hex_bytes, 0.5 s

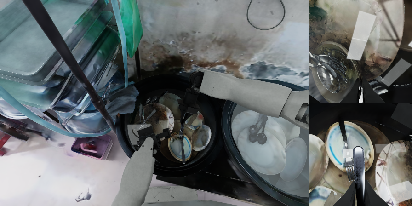R 139 687 293, -24 73 -64, -97 -14 21, 12. L -35 740 224, -9 92 38, 31 39 -87, 5. Base. Head -3 60. Camera 1511, 0 87 49, 100 0 0

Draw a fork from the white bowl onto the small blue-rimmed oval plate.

9DB743AA185C824752F2E800800800800800800F91800800800800800
